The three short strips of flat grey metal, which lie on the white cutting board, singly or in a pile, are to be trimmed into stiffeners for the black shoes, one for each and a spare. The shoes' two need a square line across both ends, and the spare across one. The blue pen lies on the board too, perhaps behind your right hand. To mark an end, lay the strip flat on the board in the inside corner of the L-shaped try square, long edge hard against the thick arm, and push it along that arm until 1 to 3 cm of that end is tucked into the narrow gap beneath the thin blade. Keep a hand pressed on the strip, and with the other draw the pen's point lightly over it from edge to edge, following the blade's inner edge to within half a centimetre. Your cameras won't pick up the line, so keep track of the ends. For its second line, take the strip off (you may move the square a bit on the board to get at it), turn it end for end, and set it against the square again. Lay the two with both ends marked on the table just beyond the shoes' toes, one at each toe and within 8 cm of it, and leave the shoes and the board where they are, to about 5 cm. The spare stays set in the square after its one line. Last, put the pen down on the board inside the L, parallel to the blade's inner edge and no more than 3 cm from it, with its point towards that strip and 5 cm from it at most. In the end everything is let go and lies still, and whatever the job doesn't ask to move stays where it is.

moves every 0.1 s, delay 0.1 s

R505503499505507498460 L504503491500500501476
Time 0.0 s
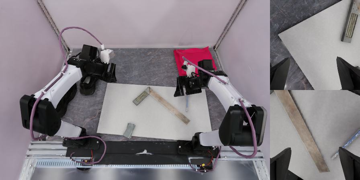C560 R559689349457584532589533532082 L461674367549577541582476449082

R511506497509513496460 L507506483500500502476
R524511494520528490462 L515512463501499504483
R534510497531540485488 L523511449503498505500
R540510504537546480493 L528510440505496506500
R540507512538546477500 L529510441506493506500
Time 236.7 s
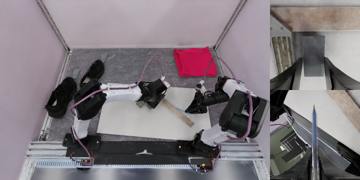C560 R562688322423564502562575475009 L522706344535587535571500430037

L502494501
L500496501
L499497500
L499497500
L500497500
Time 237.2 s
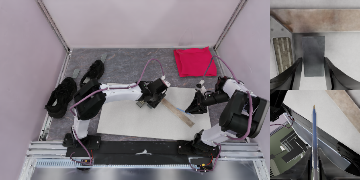C560 R562688322423564502562575475009 L522705344535587535571500430037

L500497501
L501497501
L501497501
L501497500
L501497500
L500498500
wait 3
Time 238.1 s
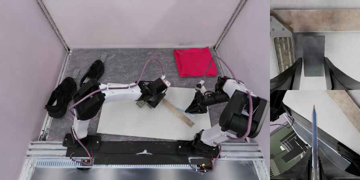C560 R562688322423564502562575475009 L522704344536586535571499430037

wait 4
L499505500
L499508499500501500490
L498513499
L498518498
L496521498
L496522498
L497519499
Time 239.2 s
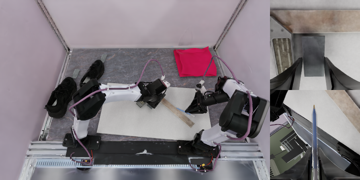C560 R562688322423564502562575475009 L523705344537586536571499430037

L497518499
L496518498
L496518497499502503490
L495518497499502503490
L494518497499502504490
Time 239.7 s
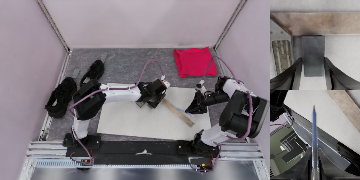C560 R562688322423564502562575475009 L523706344539585537571498430037

L495517497499501504490
L497513498499501503490
L498510499
L498507499
L499503499
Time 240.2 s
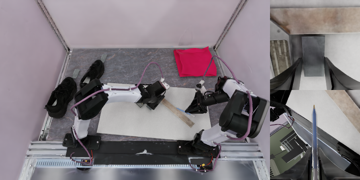C560 R562688322423564502562575475009 L522710344536586536570500429037

hold
hold
hold
hold
L500501499500500500524
L500502499500500500524
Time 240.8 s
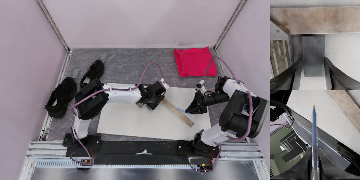C560 R562688322423564502562575475009 L522710344537586536570500429038

L500499499500500500521
L499496499
L499481498
L500466497
L501454496
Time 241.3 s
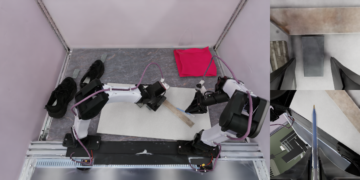C560 R562688322423564502562575475009 L522710344536586535570500429060

L504443497
L502448499
L497458501500499499500
L490472509
L485481515498499502500
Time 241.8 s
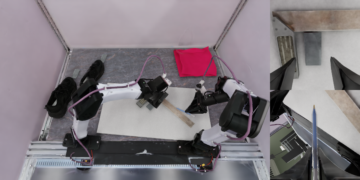C560 R562688322423564502562575475009 L522700344535587534570500428060

L480485525498499502500
L478487532498499502500
L484494527498501501500
L489503519498502502500
L496513508498503501500
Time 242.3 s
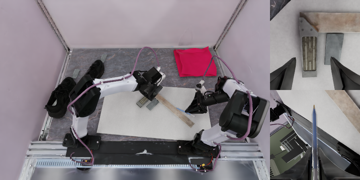C560 R562688322423564502562575475009 L514699355532589533572500431060

L501521502499503501500
L503520500
L501520500
L501515500
L502510501
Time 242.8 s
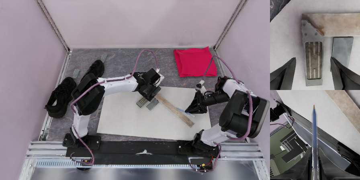C560 R562688322423564502562575475009 L514707355531589532571500429060

L502505500
L501503500
L499503499
L499503498
L498503498
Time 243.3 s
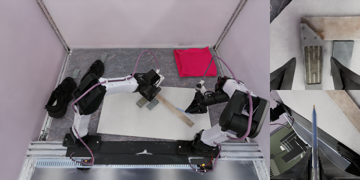C560 R562688322423564502562575475009 L515707356533589533571500429060

L498503498
L498503498
L498502498
L498502499
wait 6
L500500497
L502500495
L505500491499502500500
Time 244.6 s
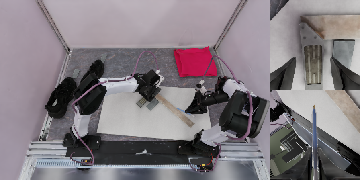C560 R562688322423564502562575475009 L514708355532589532570500429060

L509500487499503500500
L512500483500505500500
L514499480500506500500
L516499478500506500500
L515499479500506500500
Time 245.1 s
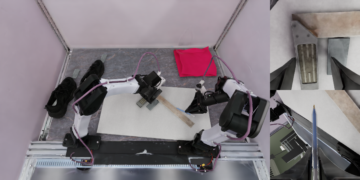C560 R562688322423564502562575475009 L516708352532590530568500427060

L513498482500505499500
L513498484500504499500
L510490491501502497500
L508482496502501495500
L505469503503499492500
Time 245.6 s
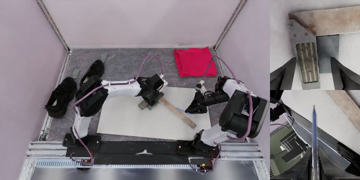C560 R562688322423564502562575475009 L518708349533590530565501424060

L504455509505498489500
L504452509506499488500
L505451509506500488500
L503463501504512493500
L503477492501523498500
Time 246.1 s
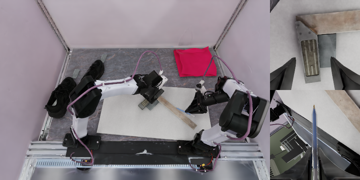C560 R562688322423564502562575475009 L518700351539586532565499424060

L501485481500541503500
L500486473499555505500
L500485469500564506500
L502485468501569506500
L500489466503571507500
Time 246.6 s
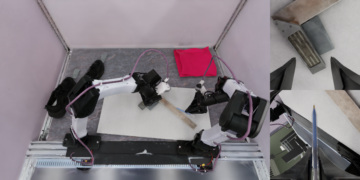C560 R562688322423564502562575475009 L516700344542591509521500402060

L498496462503573510500
L496503464503564509500
L498506467503555507500
L498510478502537503500
L501512487501523501500
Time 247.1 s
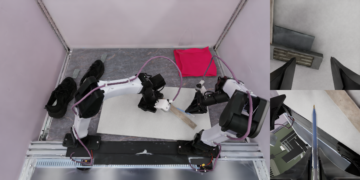C560 R562688322423564502562575475009 L514701334528595485450501413060

L502512491499512499500
L502511492498507499500
L504506493498504499500
L506501494499503498500
L506499494499502498500
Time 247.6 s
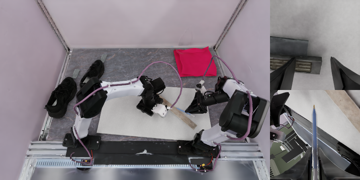C560 R562688322423564502562575475009 L513706333524596483439501421060

L506498494499502498500
L505498493499502498500
L505498493
L504498493
L504498494
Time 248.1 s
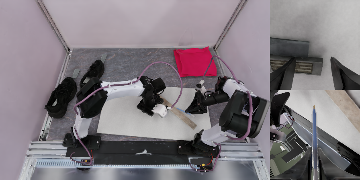C560 R562688322423564502562575475009 L514706333525595482438501422060

L502498497
L501498499
hold
hold
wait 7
L499500500500500500460
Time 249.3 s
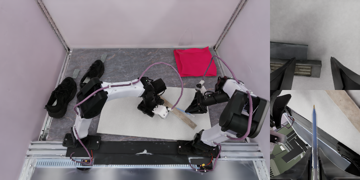C560 R562688322423564502562575475009 L514706332525595481437501422060

L499501500500501500460
L498503500500501500460
L497505499500502500483
L497508499500502500489
L498511499
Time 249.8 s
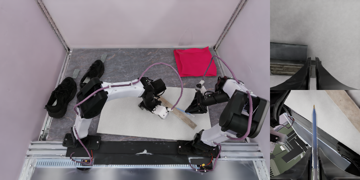C560 R562688322423564502562575475009 L514707331524595481436501423002

L500511500
L501511501
L501510501
L500509501
L499508500
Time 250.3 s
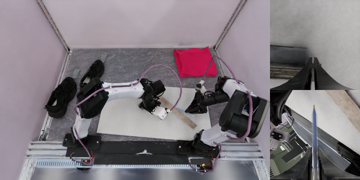C560 R562688322423564502562575475009 L514708331525595481436502423002

L499508500
L498507500
L498507499
L498507499
L498506499
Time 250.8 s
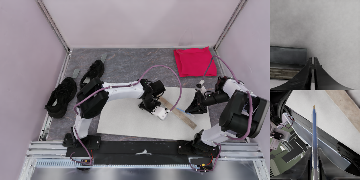C560 R562688322423564502562575475009 L514709331526595482436503424002

L499505500
L499502500
hold
hold
hold
L500499500500500500540
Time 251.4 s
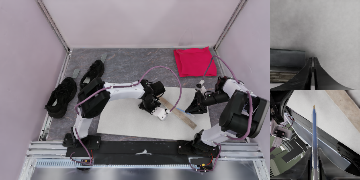C560 R562688322423564502562575475009 L514711331525595481435501424002

L500499500500500500540
L500499500500500500540
L501499500500500500528
L500499500500500500522
L500499501500500500510
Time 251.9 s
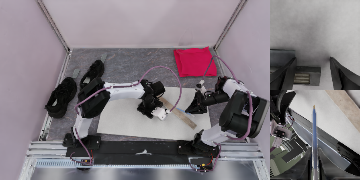C560 R562688322423564502562575475009 L514711331524595480435501424067

L500499501
hold
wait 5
L499495499500499500493
L498491497500499499493
L498476497502499496495
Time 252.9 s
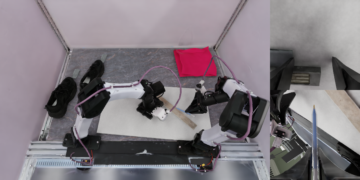C560 R562688322423564502562575475009 L513711331524595480435501424061

L499462497504499493500
L501451499505499490500
L502446500506499488500
L501460500504498491500
L500475500502497494500
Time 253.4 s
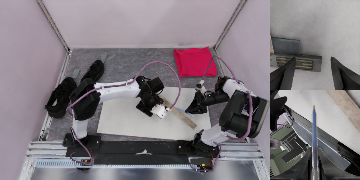C560 R562688322423564502562575475009 L514698331533593485436511424061

L501487504498487496500
L503491510495478494500
L506491519492461490500
L510491529490448485500
L510491536489437481500
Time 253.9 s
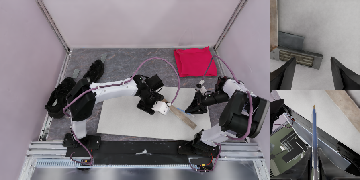C560 R562688322423564502562575475009 L515698333538592488451509413061

L514487539491432477500
L517482540496430473500
L519479543500428472500
L518480543504432473500
L517482544507436475500
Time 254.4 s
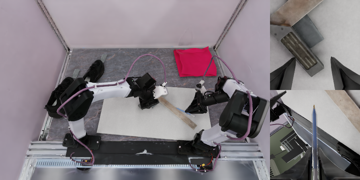C560 R562688322423564502562575475009 L516701342553584513523501403061

L513489536507451482500
L509495528506464487500
L507503518504477492500
L503513512502485497500
L501514508501490499500
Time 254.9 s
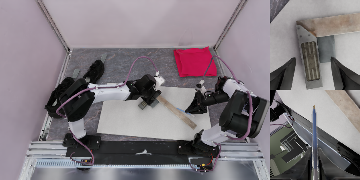C560 R562688322423564502562575475009 L518702351551576540564498423061

L500509507502492499500
L501501507503493498500
L502497507504494497500
L502497507504494497500
L502497507504495497500
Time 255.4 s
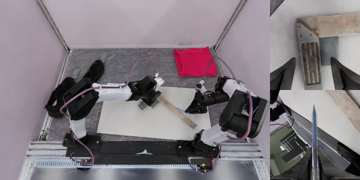C560 R562688322423564502562575475009 L518705351548578540566498425061

L502497506503495498500
L502497504503497498500
L502498503
hold
hold
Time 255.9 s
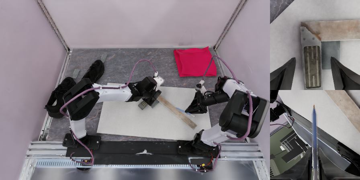C560 R562688322423564502562575475009 L518704353548575545569499428061

hold
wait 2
R495501503 L499501498499500501500
R490501507499501499493 L499503498
R477502515497501498493 L498506497498498502500
R467502523496502497493 L498510497498497502500
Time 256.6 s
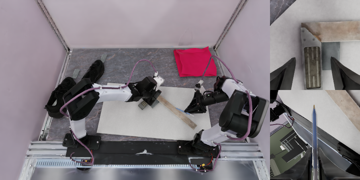C560 R559688322424565500563573474009 L519704353548575545570499428061

R459501530496503496493 L497513497497497503500
R456500537496505496493 L496516497497498504500
R456499542497507496493 L496516497497499504500
R457498545497508497493 L496515497498499504500
R464500540497508497493 L496512498498499504500
